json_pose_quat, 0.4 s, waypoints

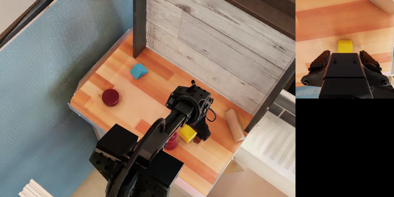R 343 41 53, -1 0 -100, -13 -99 0, 56. Camera 68 -60 842, 32 25 -91, 62 -78 0
{"arm": {"position": [0.343, 0.041, 0.053], "rotation": [0.001, 0.998, -0.066, -0.005], "gripper": 0.056}}

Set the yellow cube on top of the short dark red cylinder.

{"arm": {"position": [0.346, 0.039, 0.021], "rotation": [0.003, 0.998, -0.065, -0.003]}}
